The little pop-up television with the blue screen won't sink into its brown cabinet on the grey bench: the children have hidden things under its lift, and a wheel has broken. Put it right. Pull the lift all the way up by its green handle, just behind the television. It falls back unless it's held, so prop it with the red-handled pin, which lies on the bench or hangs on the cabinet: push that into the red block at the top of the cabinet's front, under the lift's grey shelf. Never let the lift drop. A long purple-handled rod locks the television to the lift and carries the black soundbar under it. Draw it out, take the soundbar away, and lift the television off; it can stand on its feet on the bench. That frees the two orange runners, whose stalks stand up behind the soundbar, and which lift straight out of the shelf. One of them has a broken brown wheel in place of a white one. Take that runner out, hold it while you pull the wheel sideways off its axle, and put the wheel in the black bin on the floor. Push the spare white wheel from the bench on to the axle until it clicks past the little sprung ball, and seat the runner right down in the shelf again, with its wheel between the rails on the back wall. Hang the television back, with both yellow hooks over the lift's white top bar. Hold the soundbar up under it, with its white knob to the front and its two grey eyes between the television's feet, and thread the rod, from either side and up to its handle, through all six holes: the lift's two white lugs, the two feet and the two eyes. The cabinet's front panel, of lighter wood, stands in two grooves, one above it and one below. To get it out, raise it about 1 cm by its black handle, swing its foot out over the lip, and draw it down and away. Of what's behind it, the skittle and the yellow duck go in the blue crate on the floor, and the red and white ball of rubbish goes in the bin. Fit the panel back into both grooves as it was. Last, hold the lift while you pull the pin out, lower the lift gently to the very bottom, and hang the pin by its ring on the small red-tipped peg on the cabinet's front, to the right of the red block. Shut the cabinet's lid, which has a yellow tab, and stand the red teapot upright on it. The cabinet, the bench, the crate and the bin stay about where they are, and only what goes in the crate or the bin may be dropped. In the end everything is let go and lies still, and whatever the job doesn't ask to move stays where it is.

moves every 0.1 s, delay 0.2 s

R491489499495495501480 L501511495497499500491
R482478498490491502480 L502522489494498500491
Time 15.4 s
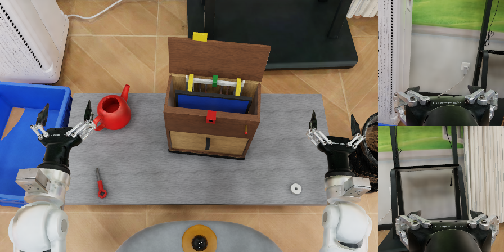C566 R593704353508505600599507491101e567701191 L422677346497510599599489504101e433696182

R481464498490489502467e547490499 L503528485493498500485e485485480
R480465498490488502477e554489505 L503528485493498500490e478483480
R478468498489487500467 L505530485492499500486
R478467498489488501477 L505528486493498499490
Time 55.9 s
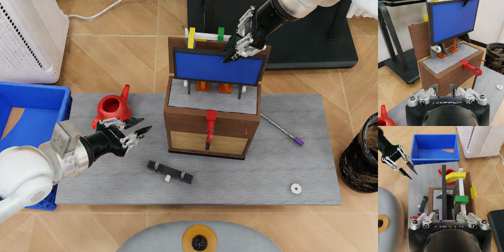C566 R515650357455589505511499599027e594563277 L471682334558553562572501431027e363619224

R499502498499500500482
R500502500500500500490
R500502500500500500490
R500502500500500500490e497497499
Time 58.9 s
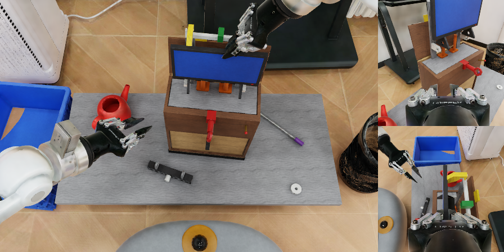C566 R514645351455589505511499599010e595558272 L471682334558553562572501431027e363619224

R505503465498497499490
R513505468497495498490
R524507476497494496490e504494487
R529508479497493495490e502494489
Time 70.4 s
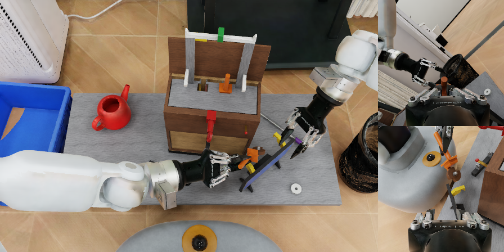C566 R560711325464583458457525587046e610596288 L537696314595518527504578437010e390629284

R499497499e492490503 L509515496506505501490
R500497499500501499500 L512514495509507500490
R499496499 L512516495509507500490
R498498499 L506511497505504500490
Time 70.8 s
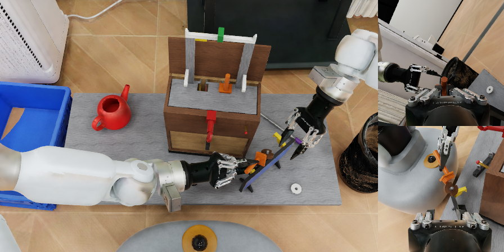C566 R559709324464583457458527587046e608594289 L542702312597514520498586450010e396633288

R498498499499501500500e493493503 L505509497503503501490
R498498499e492492503 L506508496504504501490
R500498500 L507507496504504500490
R500498501500501499500 L506508496504503500490e505510501
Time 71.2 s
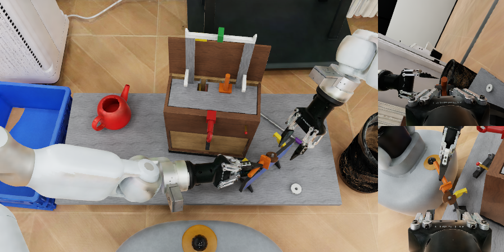C566 R559709324464582456459528587046e607593289 L545705311598513516494590457010e399636291

R499498500 L506508496504503500490e505509501
R498498499 L506507497503503500490
R497498499e492494503 L506505497503503500490
R498499500e492494503 L504504497
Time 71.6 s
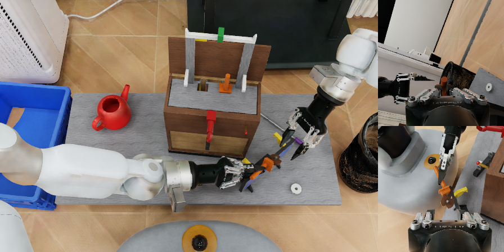C566 R559708324464583457460528587046e606591289 L546708311598513512493593463010e402638292

L502502497
L501501497
R498499501 L501501497
L501501497
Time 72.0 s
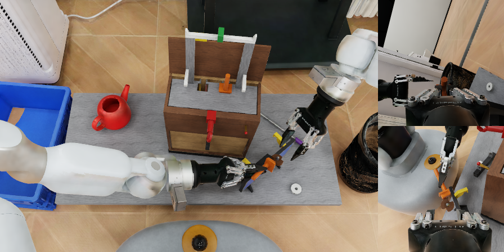C566 R559708323464583457460528587046e605590290 L547708311599512511492593465010e403638293

L501501497
L501501497
L501500498
hold
hold
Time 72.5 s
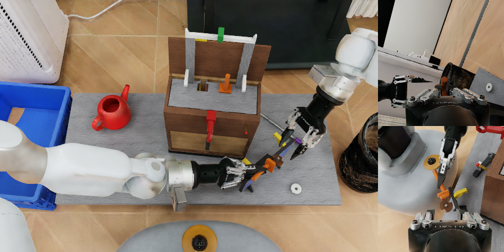C566 R559708324464583457460528587046e605590290 L547708310599512511492593464010e403639293

R497505497
R494510495500501500500
R494512493
R496510494
R497508495
R498508496
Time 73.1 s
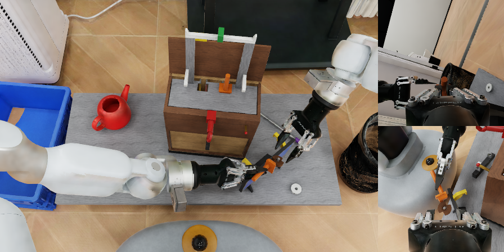C566 R556711322464583457461528588046e604591290 L547708310599513511492593464010e403639293

R498508495
R498507495e495499503
R499506496e494498503
R500503497
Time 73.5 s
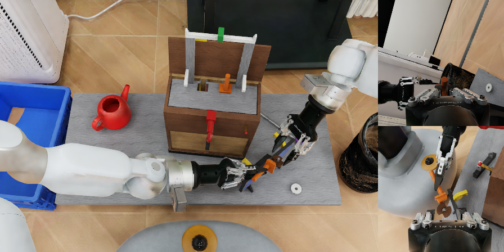C566 R555714321464583457461528588046e604591291 L547708310599513511492593464010e403639293

R500501499
R500501499500501500460
R500501500500501500460
R500500500500500500464
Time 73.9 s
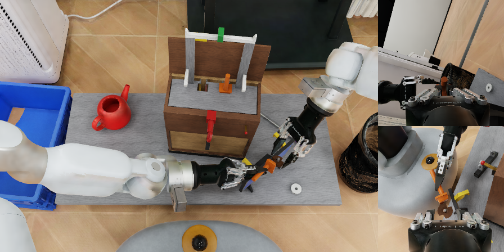C566 R555715320464583457461528588036e602591292 L547708310599513511492593464010e403639293

R500500500500500500468
R500500500500500500468
R500500500500500500468
R501497502
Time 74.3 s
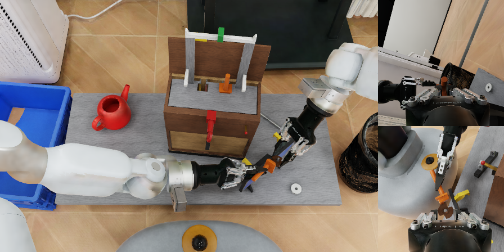C566 R555715320464583457461528588032e602591292 L547709310599513511492593464010e403639293

R501493503
R501490504
R501489504
R505483508500502500490
R510477512500503499490
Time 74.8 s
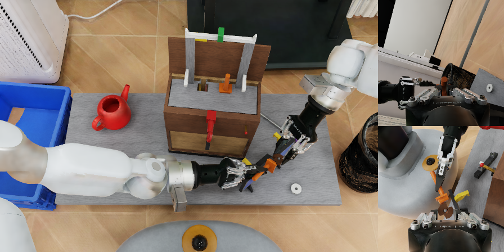C566 R555712321464583457461529587032e603590291 L548708310599512511492593464010e403639293

R521488513502507498490
R530501511503510498490
R536509507502511497490
R536509507502511497490
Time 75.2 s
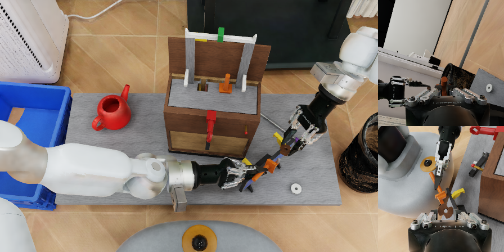C566 R562707325462584461469528591032e606588287 L547708310599512511492593464010e403639293

R535508508502512497490
R536508508502512496490
R535508507502511497490
R535507507502511497490
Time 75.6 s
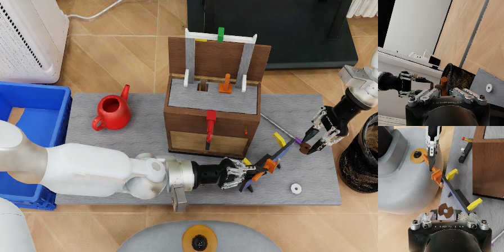C566 R576711328460587470486526595032e613589282 L547708310599512511492593464010e403639293

R536508507502512497490
R535508508502512497490
R535508508502512497490
R535508508502511497490
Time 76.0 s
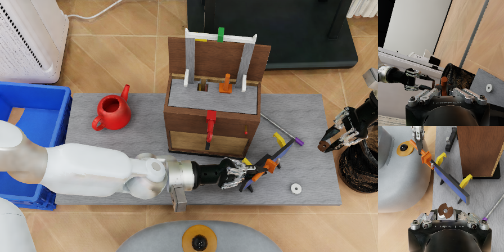C566 R590714331459589479503524597032e618590277 L547708310599512511492593464010e403639293

R535508508502511497490e516510486
R535509508502512497490e516511486
R533509507502512498490
R534508507502511497490
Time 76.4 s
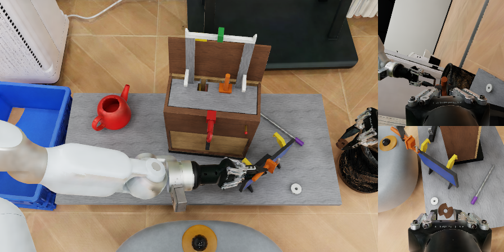C566 R605717334460591489519520596032e623593273 L547708310599512511492593464010e403639293

R535509507502512497490
R535509507502512497490
R535509506502512497490
R535509506502511497490e510513490
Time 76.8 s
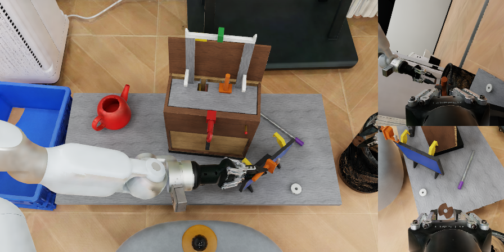C566 R618720337463593498536516592032e627597269 L547708310599512511492593464010e403639293

R535510506501511497490e510515491
R535509507502512497490
R534509508502512497490
R534509507502511498490
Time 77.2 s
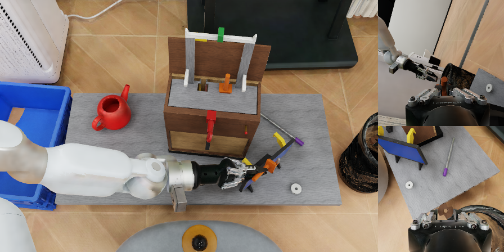C566 R632723339467594506551512585032e630601266 L547708310599512511492593464010e403639293

R521506504501506498490
R520505502501506498490
R520505504501507498490
R522506503501507498490
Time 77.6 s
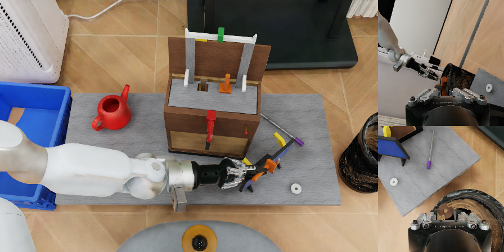C566 R642725341471595512561509579032e631604265 L547708310599512511492593464010e403639293

R513504502500504499490
R511503501500504499490
R510503502501504499490e503507497
R510503502501503499490e503507497
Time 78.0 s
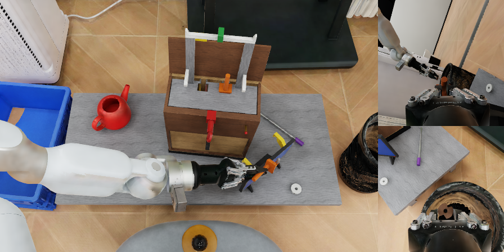C566 R648727342474595515567507574032e632606265 L547708310599512511492593464010e403639293

R509503501500503500490
R508503501
R508503501500502499490
R507503502501502499490
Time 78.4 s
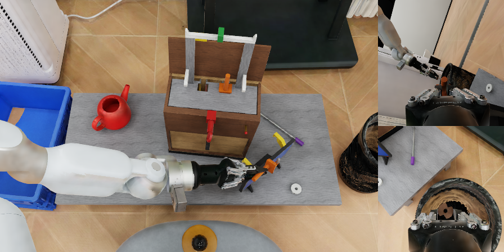C566 R652727343475595517570506571032e633608265 L547708310599512511492593464010e403639293

R506502502501502499490
R504502500
hold
hold
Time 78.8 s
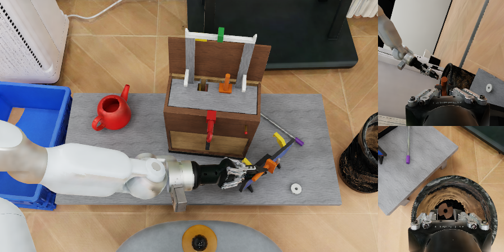C566 R654728344476595519572504570032e633609265 L547708310599512511492593464010e403639293

hold
R500501499500501500518
R500500499500500500518
R499499500500500501515
R500499500500500500505
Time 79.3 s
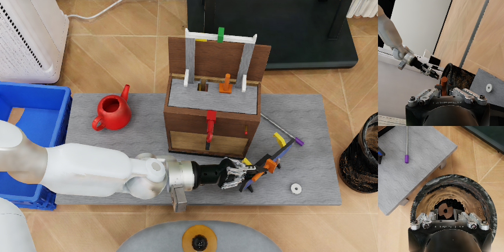C566 R654728343477595519572504569044e633609264 L547708310599512511492593464010e403639293

R487499495500502499500
R473498489501503499500
R463496486502503500500
R462496486502504500500
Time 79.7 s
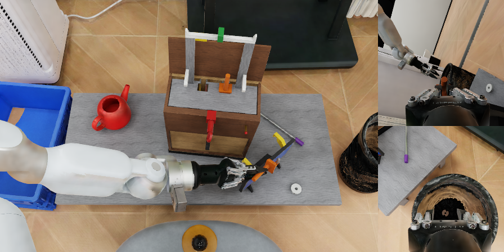C566 R651728341479596520574502567049e635606260 L547708310599512511492593464010e403639293

R461496487502503500500
R461497487502503500500e513506464
R462499487e511511467
R461501489502502501500
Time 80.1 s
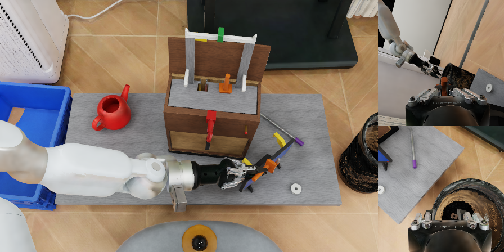C566 R638728335484596522578499562049e639604247 L547708310599512511492593464010e403639293

R463503489
R463506486501501501500
R466510486
R466512486
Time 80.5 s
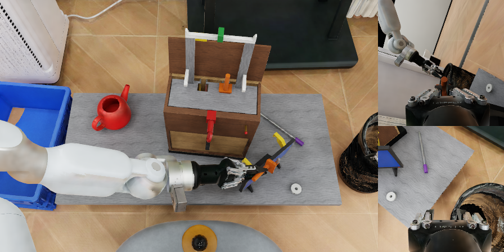C566 R625730330484596525580498560049e642608237 L547708310599512511492593464010e403639293

R467514485
R468515484499500501500e498497507
R469516483e497495511
R470518483
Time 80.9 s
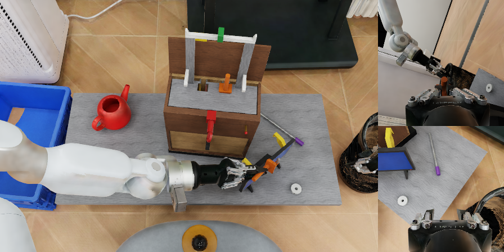C566 R612735326484595526581498559049e642609236 L547708310599512511492593464010e403639293

R471520482498500501500
R471519483
R472520483
R471520483
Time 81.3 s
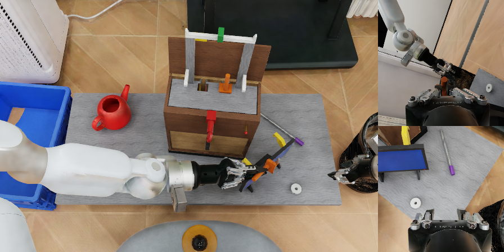C566 R601742320484595525581498558049e641608241 L547708310599512511492593464010e403639293

R482513488
R484511489499500501500
R484512492
R482513488
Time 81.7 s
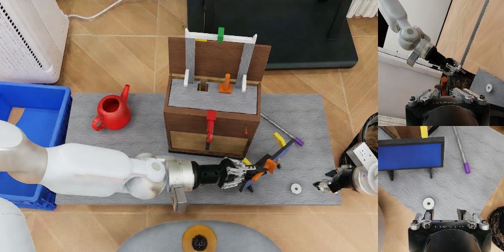C566 R593747316484595525582499558049e640609247 L547708310599512511492593464010e403639293

R489508493
R491507494
R491506496
R490506494
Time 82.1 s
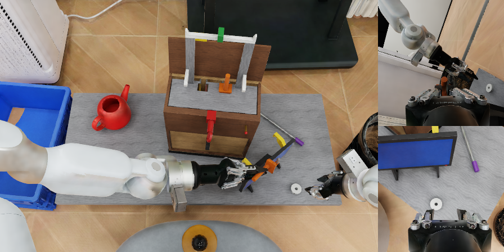C566 R589751313483595525582499558049e639610251 L547708310599512511492593464010e403639293

R492505495
R493505496
R493505497499501501500
R493505497
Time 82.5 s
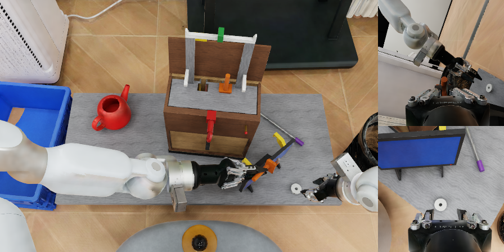C566 R586753312483595525581499558049e638611254 L547708310599512511492593464010e403639293

R494504497
R497502498
R497501499
hold
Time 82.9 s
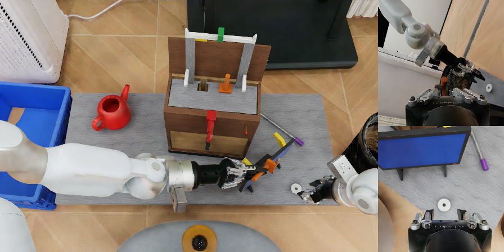C566 R584755311483595524582500557049e637611255 L547708310599512511492593464010e403639293

hold
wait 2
R498508503
R497514505
R499516504
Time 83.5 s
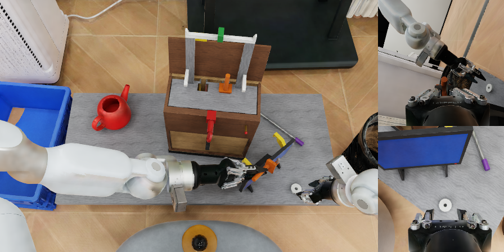C566 R583756311482595524582501557049e637612257 L547708310599512511492593464010e403639293

R500514503
R500510502
R500508502
R500507502
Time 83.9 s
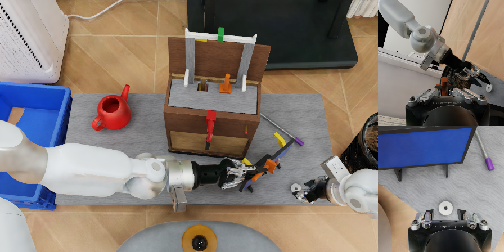C566 R582761313482595524582501557049e634614263 L547708310599512511492593464010e403639293

R500507502
R500508503
R500506502
R500504501
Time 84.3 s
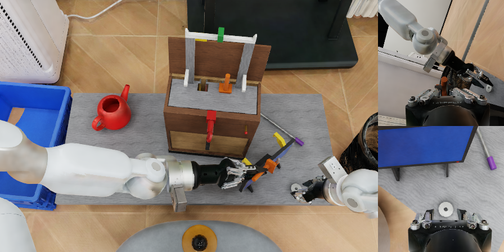C566 R581764313482595524582501557049e633615265 L547708310599512511492593464010e403639293

R500502501
R501501501501500499460
R501501501501500499460
R499501499500500500461
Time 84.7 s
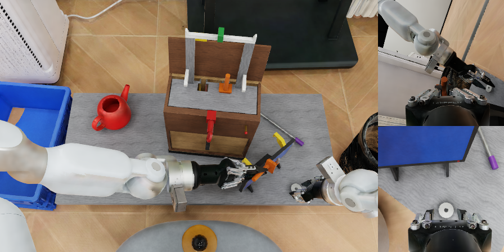C566 R582765314483595525582500557039e632616267 L547708310599512511492593464010e403639293

R499500499499499500468
R500500499500499500468
R501500500500500500468e502502496
R501500500
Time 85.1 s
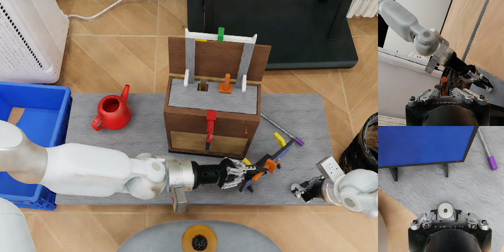C566 R581765314483595524582500558032e632616267 L547708310599512511492593464010e403639293

hold
hold
hold
R500478501500497501490
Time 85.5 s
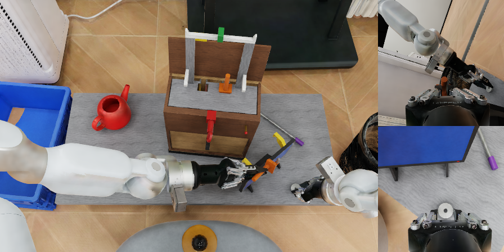C566 R581765314483595525582500557032e634615264 L547708310599512511492593464010e403639293

R498456503499494501490
R494447510499488503490
R490449514500483505490e509481474
R494452516500483504490e506484480
R494452516499483504490
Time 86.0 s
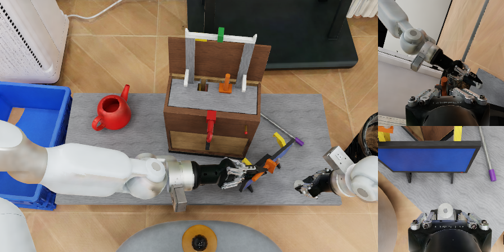C566 R580747314476595517570505571032e636608257 L547708310599512511492593464010e403639293

R494453517499482504490
R494455516499482504490
R492457515499482504490
R491459514498482504490
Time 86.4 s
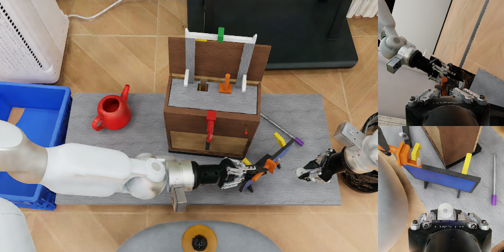C566 R576729318465594505548513587032e636601255 L547708310599512511492593464010e403639293

R489461514498482504490
R488463515499482504490e487489519
R486468512498482504490e486493521
R484472510498482504490
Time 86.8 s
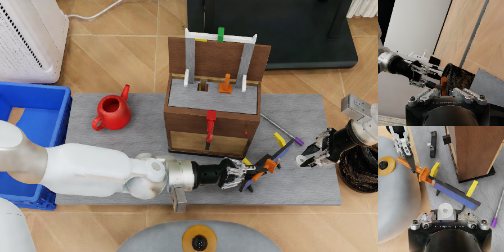C566 R571714322459591491522519596032e630594262 L547708310599512511492593464010e403639293

R484479507497481504490
R485483505497481504490
R485490503497482503490
R484493501497482503490
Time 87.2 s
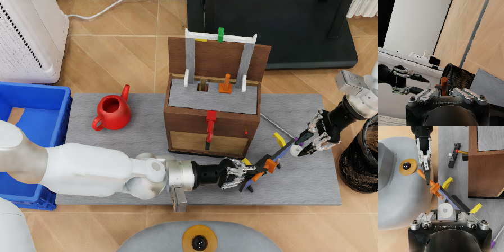C566 R565704324458587475493524597032e623592272 L547708310599512511492593464010e403639293

R483495499496482504490
R484496499496483504490
R489499500498489502490
R493504500500496501490
